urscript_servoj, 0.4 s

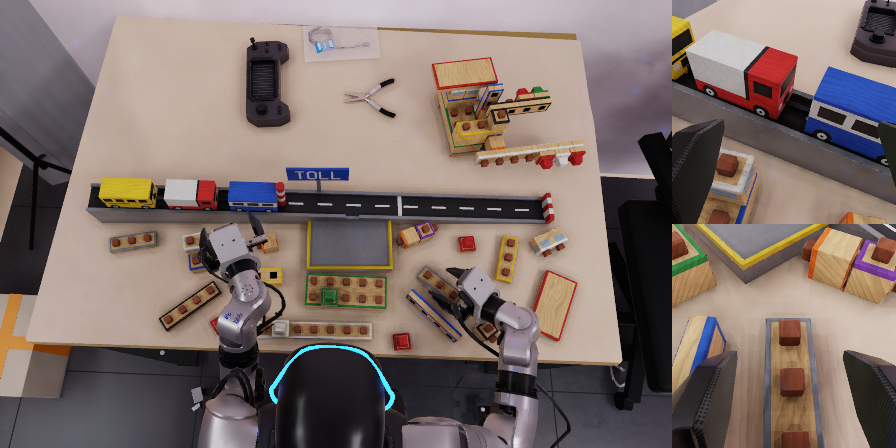R joints -10 -46 -10 5 19 16 65, 283 -200 41, 51 70 -50, 80 -59 -1, 56. L joints -30 7 9 -37 -29 68 50, 348 212 132, 85 41 -31, 44 -90 1, 82. Camera 49 -6 985, 34 2 -94, 6 -100 0
servoj([-0.1726, -0.8094, -0.1798, 0.0795, 0.3373, 0.2762, 1.1289]) # right
rq_move(81) # right
servoj([-0.5252, 0.1136, 0.1597, -0.6402, -0.5061, 1.1828, 0.8715]) # left
rq_move(0) # left

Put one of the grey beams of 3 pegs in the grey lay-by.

servoj([-0.2108, -0.7626, -0.1273, 0.1528, 0.2913, 0.2192, 1.1025]) # right
rq_move(83) # right
